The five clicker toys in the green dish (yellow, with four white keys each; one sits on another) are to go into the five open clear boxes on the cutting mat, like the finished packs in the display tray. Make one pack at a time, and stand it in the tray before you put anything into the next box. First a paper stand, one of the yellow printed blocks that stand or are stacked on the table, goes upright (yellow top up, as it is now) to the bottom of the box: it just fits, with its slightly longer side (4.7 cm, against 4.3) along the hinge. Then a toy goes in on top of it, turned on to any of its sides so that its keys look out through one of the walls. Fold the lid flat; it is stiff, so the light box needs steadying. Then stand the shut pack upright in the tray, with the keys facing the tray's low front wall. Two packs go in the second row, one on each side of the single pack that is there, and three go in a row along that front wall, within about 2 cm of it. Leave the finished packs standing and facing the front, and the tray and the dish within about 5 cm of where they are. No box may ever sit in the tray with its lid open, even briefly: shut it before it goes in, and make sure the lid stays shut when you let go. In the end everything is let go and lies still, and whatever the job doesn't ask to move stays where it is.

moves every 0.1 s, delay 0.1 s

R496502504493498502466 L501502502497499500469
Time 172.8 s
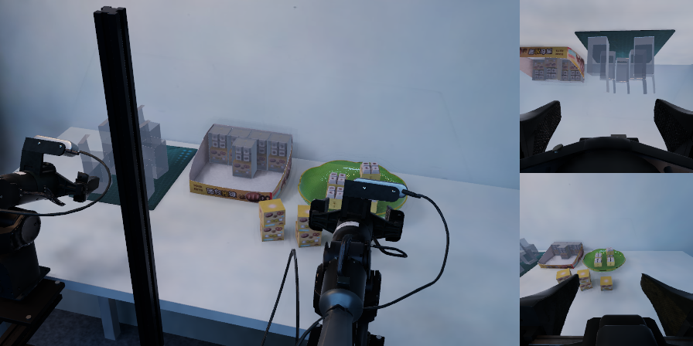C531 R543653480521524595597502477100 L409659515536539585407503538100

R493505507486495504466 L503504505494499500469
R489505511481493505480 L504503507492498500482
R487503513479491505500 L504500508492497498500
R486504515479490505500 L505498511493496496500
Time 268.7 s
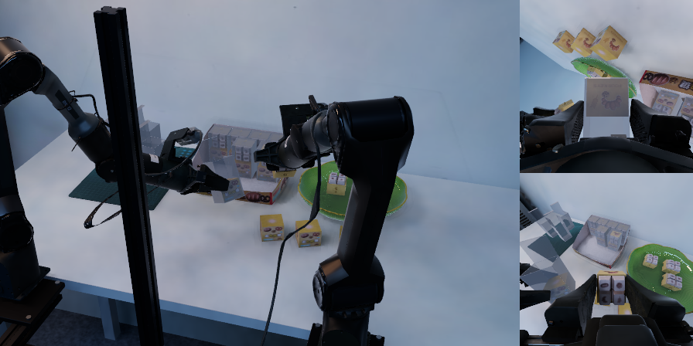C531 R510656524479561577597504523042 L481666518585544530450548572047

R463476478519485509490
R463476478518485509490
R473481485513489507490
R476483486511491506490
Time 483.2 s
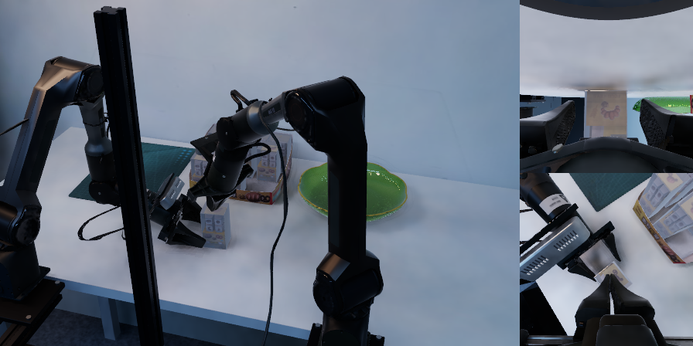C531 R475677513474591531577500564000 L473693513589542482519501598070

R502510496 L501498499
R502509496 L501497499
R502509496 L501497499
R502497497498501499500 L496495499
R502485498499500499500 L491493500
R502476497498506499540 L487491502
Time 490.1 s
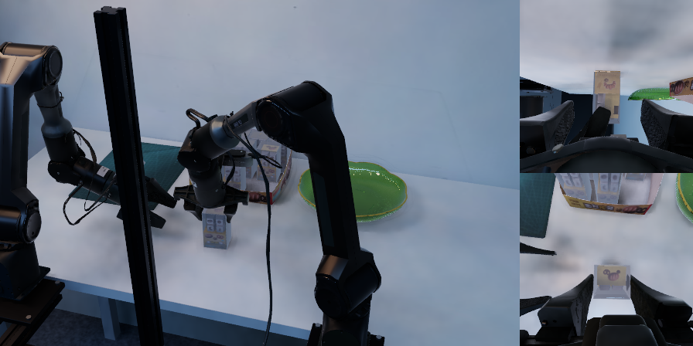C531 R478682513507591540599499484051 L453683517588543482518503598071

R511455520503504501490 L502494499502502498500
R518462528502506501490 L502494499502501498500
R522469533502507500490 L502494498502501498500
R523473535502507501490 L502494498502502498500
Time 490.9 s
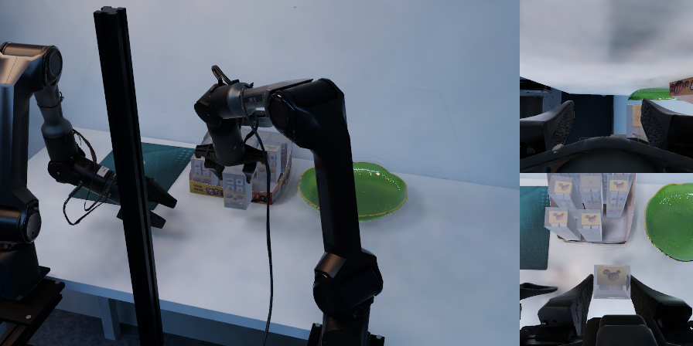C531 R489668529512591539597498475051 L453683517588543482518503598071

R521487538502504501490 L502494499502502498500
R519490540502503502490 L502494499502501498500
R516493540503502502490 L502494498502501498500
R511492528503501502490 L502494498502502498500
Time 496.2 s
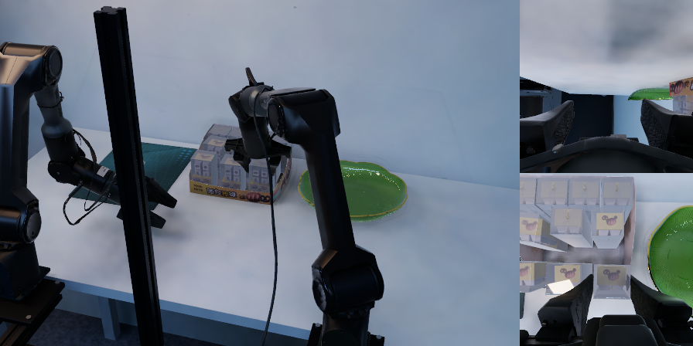C531 R501681555511591539597500474051 L453683517588543482518503598071

R500492507505501501490 L502494499502501498500
R500495506504501501490 L502494498502501498500
R500496506504501501490 L502494498502502498500
R500497506504501501490 L502494499502502498500
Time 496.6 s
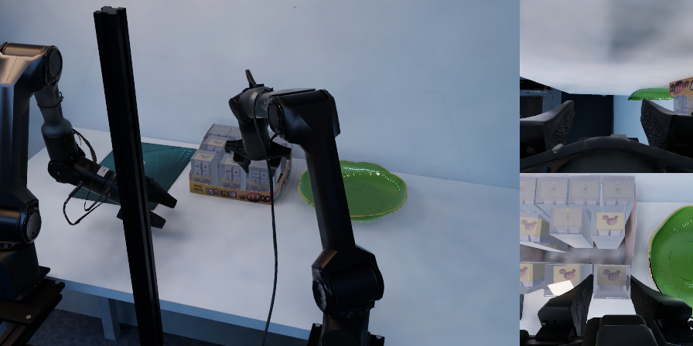C531 R501682556510591540597500474051 L453683517588543482518503598071

R500497506504502501490 L502494499502501498500
R500500500500500500490 L502494498502501498500
R500500500 L502494498502502498500
L502494499502502498500
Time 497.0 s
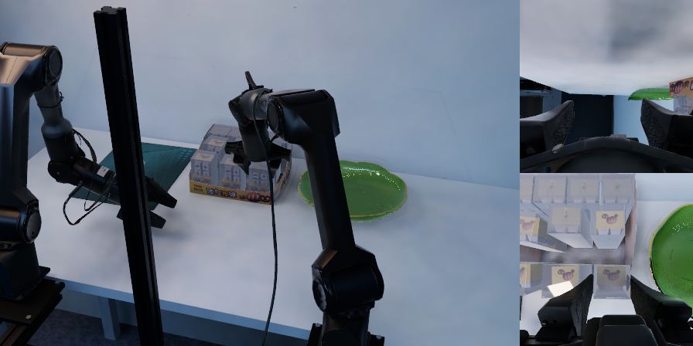C531 R501682556511591541597500474051 L453683517588543482518503598071

L502494499502501498500
R500499501500501500514 L502494498502501498500
R500499501501501500508 L502494498502502498500
L502494499502502498500
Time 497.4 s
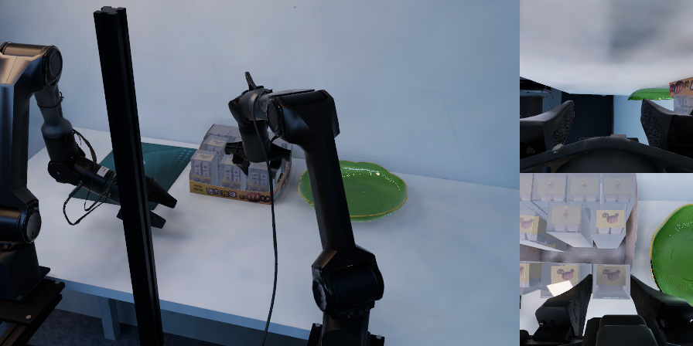C531 R501683555511591540597500474057 L453683517588543482518503598071

R500494502 L502494499502501498500
R500492503 L502494498502501498500
R500492503 L502494498502502498500
R500492503 L502494499502502498500
R499483499 L502494499502501498500
R498473495 L502494498502501498500
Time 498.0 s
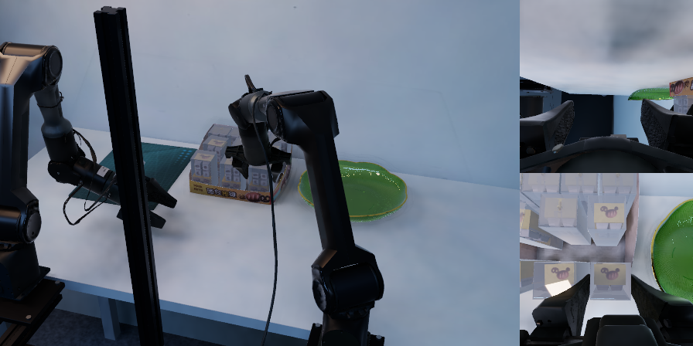C531 R502685555511592539597499474059 L453683517588543482518503598071

R498464490 L502494498502502498500
R497460487 L502494499502502498500
R500462482502501501500 L502494499502501498500
R503466477502500502500 L502494498502501498500
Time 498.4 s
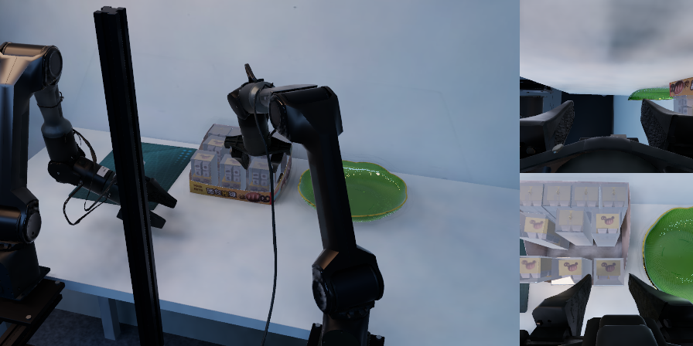C531 R501676552511591540597500474059 L453683517588543482518503598071

R505471475501501501500 L502494498502502498500
R505475475499501501500 L502494499502502498500
R503482484 L502494499502501498500
R501488491 L502494498502501498500
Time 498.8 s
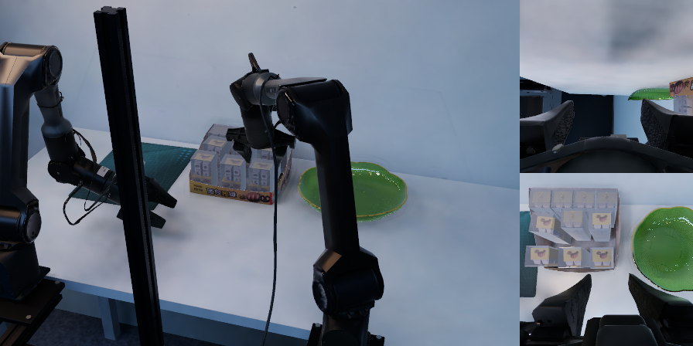C531 R503668545511591540596500473059 L453683517588543482518503598071

R500492496 L502494498502502498500
R499493498 L502494499502502498500
R499492498 L502494499502501498500
R499492499 L502494498502501498500
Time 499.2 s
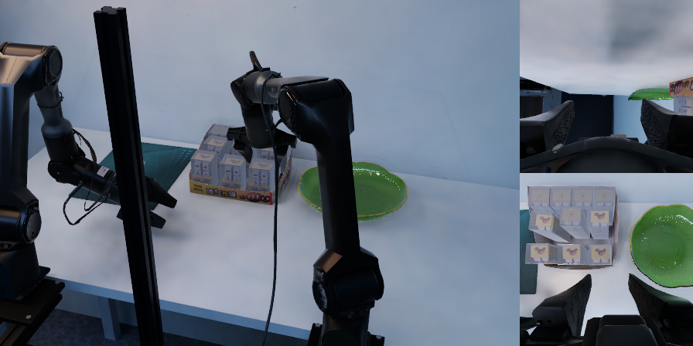C531 R503668544511591539596500473059 L453683517588543482518503598071

R499492499 L502494498502502498500
R499492499 L502494499502502498500
R499492499 L502494499502501498500
R499492499 L502494498502501498500
R499492499 L502494498502502498500
R499492499 L502494499502502498500
R499493499 L502494499502501498500
R499495500 L502494498502501498500
R499498500 L502494498502502498500
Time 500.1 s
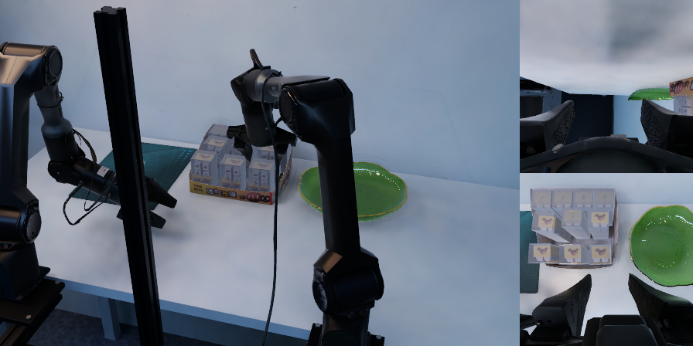C531 R503666543511591540596500473059 L453683517588543482518503598071

L502494499502502498500
L502494499502501498500
L502494498502501498500
L502494498502502498500
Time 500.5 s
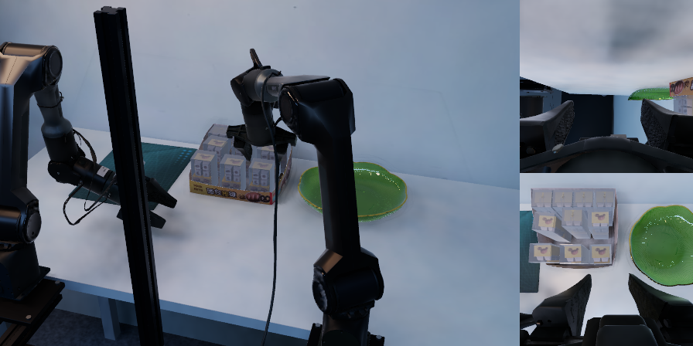C531 R503666543511591540596500473059 L453683517588543482518503598071

L502494499502502498500
L502494499502501498500
L502494498502501498500
L502494498502502498500
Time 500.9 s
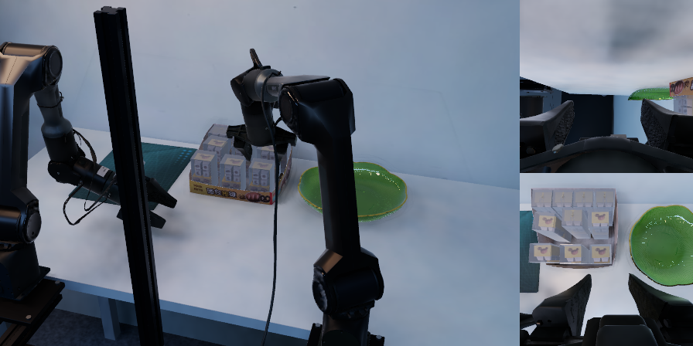C531 R503666543511591540596500473059 L453683517588543482518503598071

L502494499502502498500
L502494499502501498500
L502494498502501498500
L502494498502502498500
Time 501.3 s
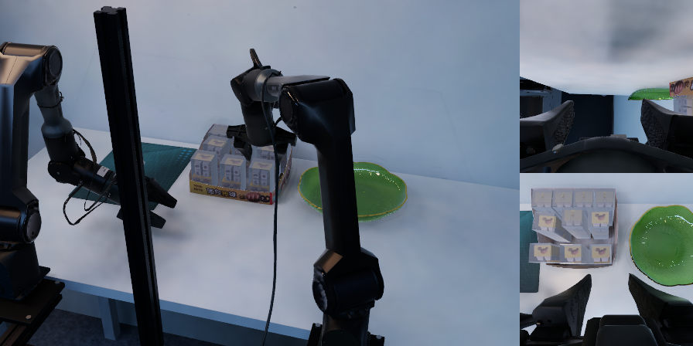C531 R503666543511591540596500473059 L453683517588543482518503598071

L502494499502502498500
L502494499502501498500
L502494498502501498500
L502494498502502498500
L502494499502502498500
L502494499502501498500
L502494498502501498500
L502494498502502498500
done
